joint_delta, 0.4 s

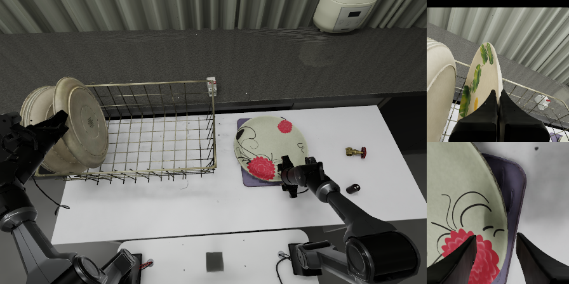R joints 6 80 -36 0 33 92, 264 -270 59, 29 2 -96, -95 -9 -29, 45. L joints 40 75 -68 -72 53 52, 371 397 370, 96 -16 -25, -4 -90 43, 3. Camera 4 5 865, 47 -3 -88, -6 -100 0

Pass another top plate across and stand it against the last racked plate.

R498507513504482494501 L522528480500535527497
